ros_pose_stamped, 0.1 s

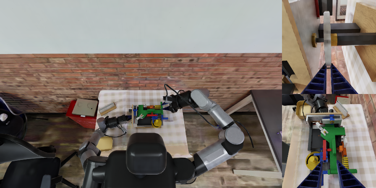R 393 -158 354, 1 70 -71, 100 0 2, 29. L 400 41 125, 23 -97 0, 0 0 -100, 10. Camera 25 -4 1296, 45 0 -89, -1 -100 0
right_pose: {position: {x: 0.3932, y: -0.1576, z: 0.3537}, orientation: {x: -0.651, y: -0.657, z: -0.275, w: 0.262}}
right_gripper: {position: 0.0291}
left_pose: {position: {x: 0.3999, y: 0.0414, z: 0.1249}, orientation: {x: -0.082, y: 0.701, z: -0.703, w: 0.084}}
left_gripper: {position: 0.0099}

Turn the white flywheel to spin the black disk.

right_gripper: {position: 0.0302}
left_pose: {position: {x: 0.3966, y: 0.0431, z: 0.1248}, orientation: {x: -0.083, y: 0.701, z: -0.703, w: 0.085}}
left_gripper: {position: 0.0027}
